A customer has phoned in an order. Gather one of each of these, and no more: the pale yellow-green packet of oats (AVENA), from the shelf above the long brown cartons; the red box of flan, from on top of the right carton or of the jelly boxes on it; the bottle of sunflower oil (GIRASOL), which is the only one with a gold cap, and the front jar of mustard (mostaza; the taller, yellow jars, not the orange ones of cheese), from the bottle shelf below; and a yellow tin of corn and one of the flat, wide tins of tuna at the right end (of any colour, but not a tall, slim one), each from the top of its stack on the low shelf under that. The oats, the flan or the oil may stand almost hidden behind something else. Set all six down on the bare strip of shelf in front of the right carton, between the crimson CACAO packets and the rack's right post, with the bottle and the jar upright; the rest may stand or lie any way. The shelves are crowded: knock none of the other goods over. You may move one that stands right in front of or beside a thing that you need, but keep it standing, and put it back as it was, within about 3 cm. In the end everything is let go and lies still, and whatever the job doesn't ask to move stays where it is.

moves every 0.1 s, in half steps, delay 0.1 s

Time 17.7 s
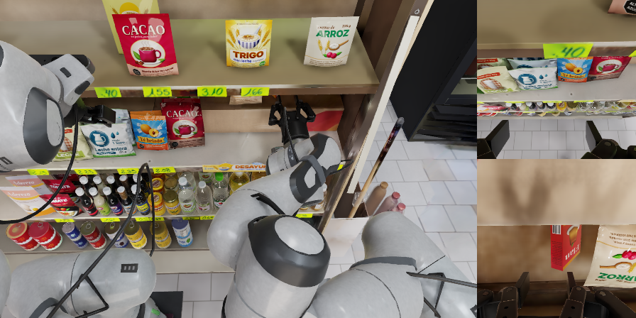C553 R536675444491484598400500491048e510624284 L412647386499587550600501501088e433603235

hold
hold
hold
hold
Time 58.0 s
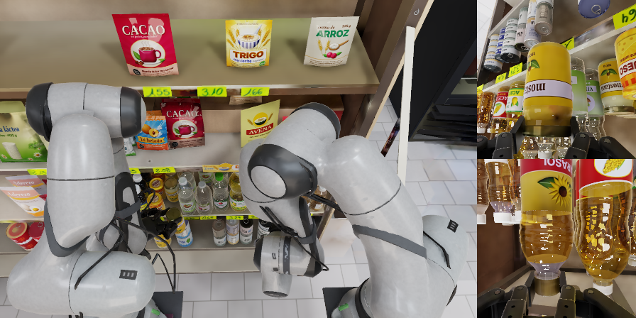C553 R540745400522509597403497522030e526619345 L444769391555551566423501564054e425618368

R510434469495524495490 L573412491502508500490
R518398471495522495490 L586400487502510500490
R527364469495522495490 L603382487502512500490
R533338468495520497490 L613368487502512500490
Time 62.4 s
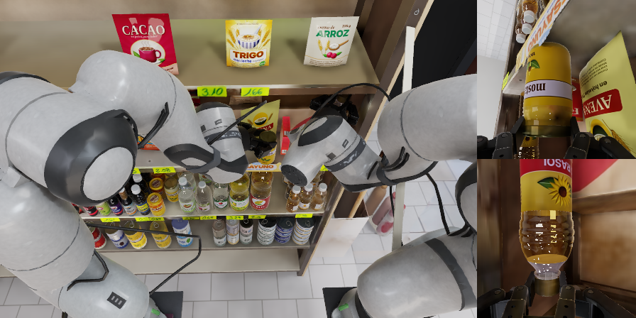C553 R575664431551510586414499551030e583575298 L523696416571553547445499583054e442579318

R492504529506498493490 L510502520501498494490
R492504529505498495490 L509502516
R490504529505498495490 L506500509
R490504529503498495490 L503496505
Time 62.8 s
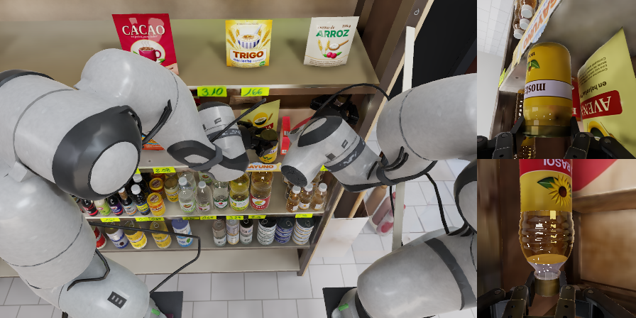C553 R575664431551509586414498551030e583575299 L524697418571551548444500583054e443580320

R490504529503496495490
R488504528503496495490 L499496496
R490504529503498495490 L499496496
R493504525 L499496496
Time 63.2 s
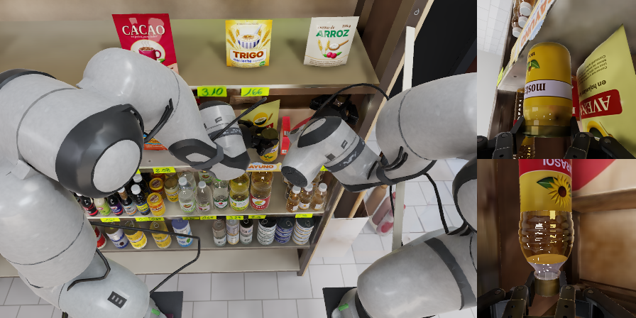C553 R575664432550508586414498551030e583575300 L524697419572550548444500583054e443580321

R494504521 L499496496
R495504513 L499496496
R499504506 L499496496
R500504498 L499496496
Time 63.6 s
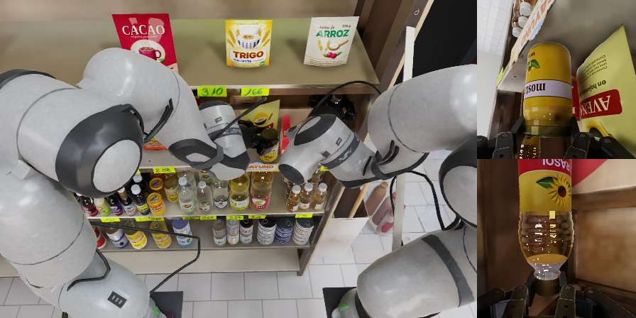C553 R574664436550506586414500551030e581575303 L524697419572550548444500583054e443580320

R501504494 L499496496
R501504494 L499496496
R501504494 L499496496
R501504494498498502514 L499498496500500500514
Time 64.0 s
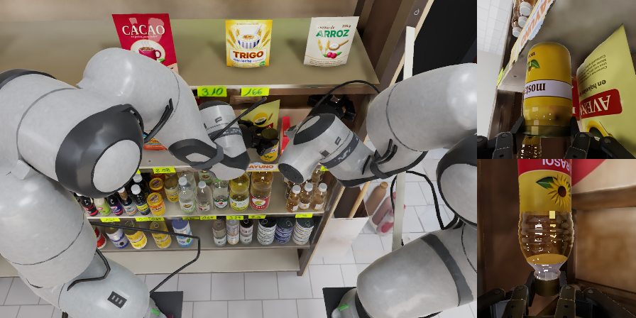C553 R574664436551506586414500551030e580575304 L524696419572550548444500583054e443580320

R501504494498498502514 L497498495500500500511
R501504494498498502514 L497500495500500500511
R501504494498498500509 L497502495500500502505
R501500494 L497510493
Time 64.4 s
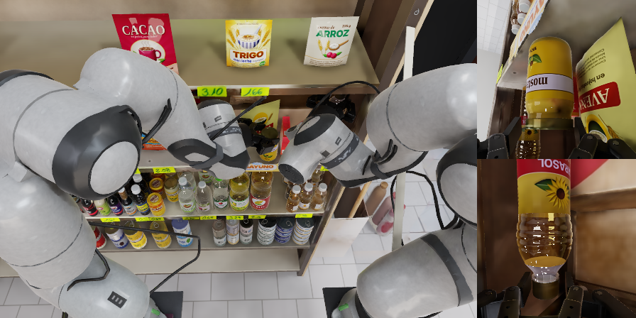C553 R574665435550507586414499550044e580575304 L525694419572549549444500583065e443579319

R501496496 L497516493
R501494496 L499516496
R500494498 L500512498
R502494498 L502508500
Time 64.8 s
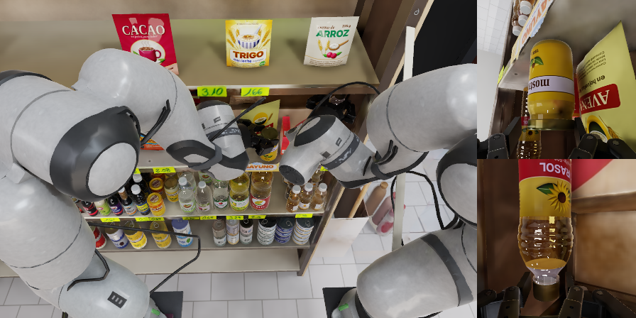C553 R574666435550507586413500550044e581575304 L524695418572550549444500583065e442579319

R502494498 L502508502
R502496498 L502506502
R488496477 L483494492
R476496458 L467482481
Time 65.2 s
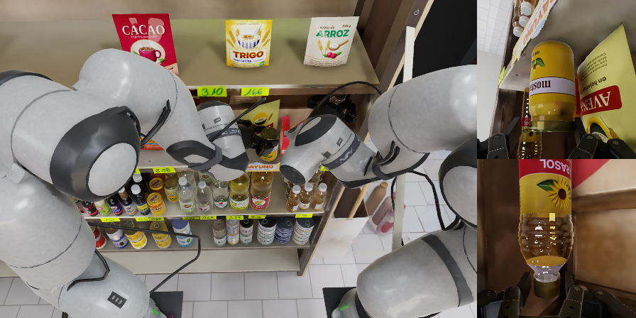C553 R574665435550507587413499550044e581575302 L524696418571550548444500583065e442579318

R461500433 L446470464
R452500416 L428456452
R460496426 L434456456
R466510430499502496500 L429474448498498500500
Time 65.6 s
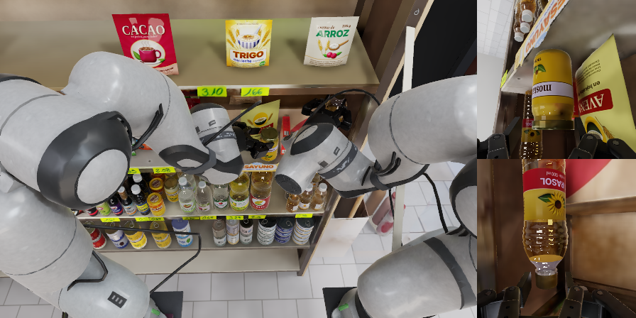C553 R569666428548508587413498548044e582575299 L519694415570551549444499583065e440578315

R469528432497500495500 L431496441497496504500
R472538437495500495500 L433510439497496504500
R471552441495498497500 L435528439497496505500
R472564447495496497500 L438538444498494508500
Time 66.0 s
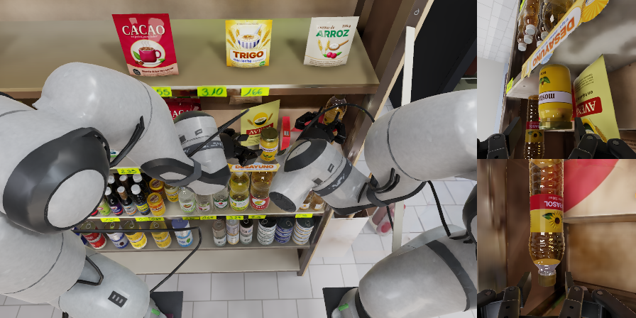C553 R563672418546511588411501546044e582575296 L509696406568555549442499582065e436576307

R472574449494496499500 L439548449498494508500
R479562463 L452536464501494506500
R477568465496498499500 L452540465501494506500
R475574464496498501500 L450542467502494509500
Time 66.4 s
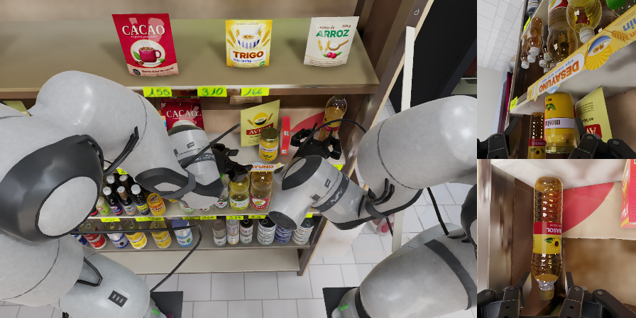C553 R560681412542515590409503542044e580575298 L502704399564559549440498580065e435575305

R472584459494496501500 L447552462502494509500
R476568466 L457540471501496506500
R474572466496498499500 L457546473501496506500
R474576466494496499500 L456552475501494506500
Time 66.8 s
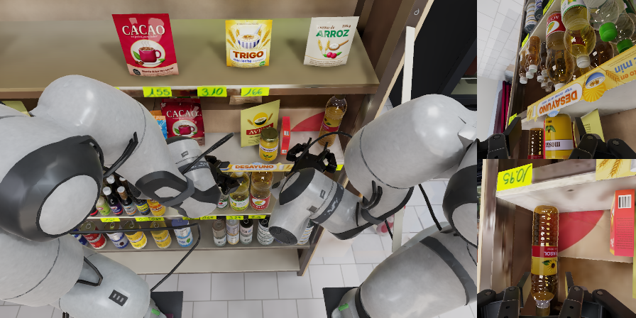C553 R557690407539519590408503539044e576575302 L496711394560562550438496579065e435576305

R471586461492496500500 L448564473500494508500
R476570468494496499500 L461554482501496504500
R476574470494496499500 L460558486499494504500
R473580472494496501500 L455562489499494504500
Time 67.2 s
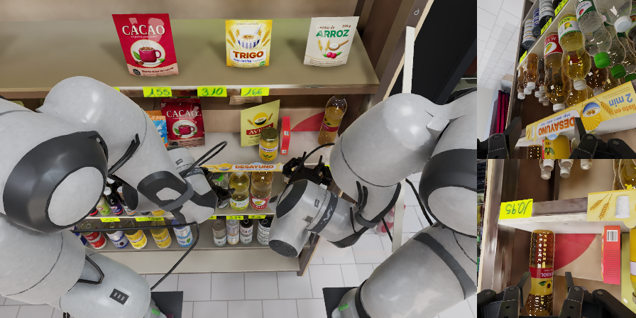C553 R555700402535524591406505535044e571576308 L489719389555566551437493577065e436576308

R469590471492494500500 L449572489499492506500
R472574480494494499500 L458558495501494504500
R468580487494494501500 L455562499501492504500
R465586493492494500500 L451566502501492504500
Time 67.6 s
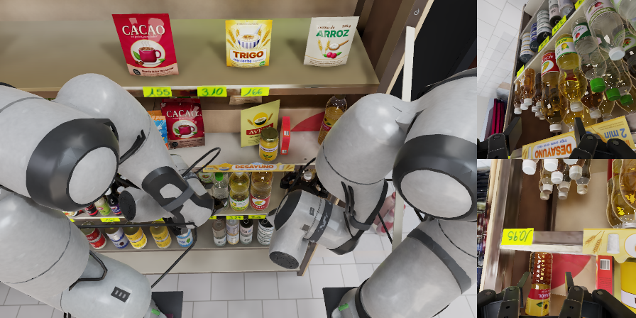C553 R553711397532529590405506532044e565578315 L483728386551569551435492575065e437577314

R463598492492494500500 L442574502499490506500
R467584493494496501500 L452562504499492504500
R466590495492496500500 L449566508499492504500
R466596497492494500500 L449568512500492502500
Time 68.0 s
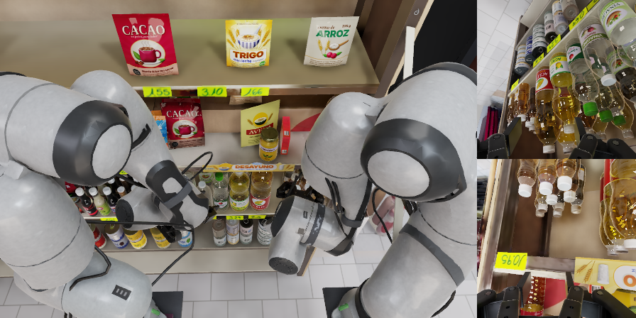C553 R550722395529535589404507529044e559582323 L476737384546572551433491573065e438580323

R465604499490494500500 L442576514499490504500
R473588501494496501500 L454564515500490502500
R479594504492496500500 L452568516500490502500
R478600506492496500500 L451574518500490502500
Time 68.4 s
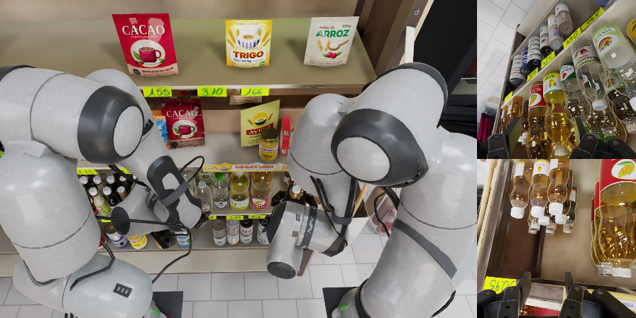C553 R546734394525541588403508524044e552589333 L468747384542575551430491571065e439585333

R478610508492496500500 L443580519500488502500
R484594507494498501500 L454568517500490502500
R484600507494498501500 L452572516500490502500
R484604509492498500500 L449576518500490500500
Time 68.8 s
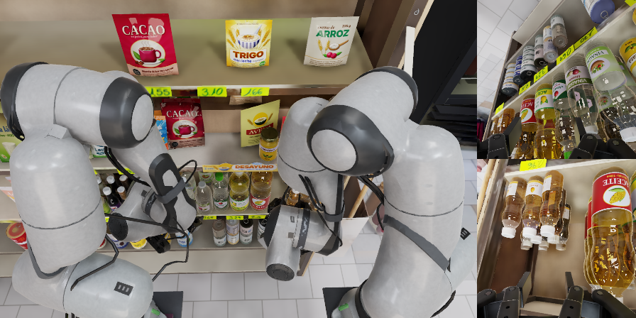C553 R543744394522545586403508521045e547595340 L462755384539576551427491568065e439590342

R481614510491498502500 L443582519500488500500
R488596510494498501500 L454568517500490500500
R490604508491498502540 L452572515500490498500
R490610508491498502540 L452576516500490498500
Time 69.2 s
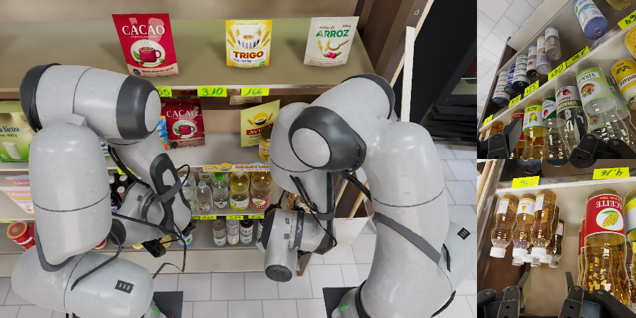C553 R541755395520549585402508518046e543604347 L455765385535578552424492564065e439597352

R488618508489498502540 L446582515501488496500
R492600507492500500532 L456568513501490496500
R492606507492498500523 L454572513501490496523
R490612508491498502514 L454576513501490496523
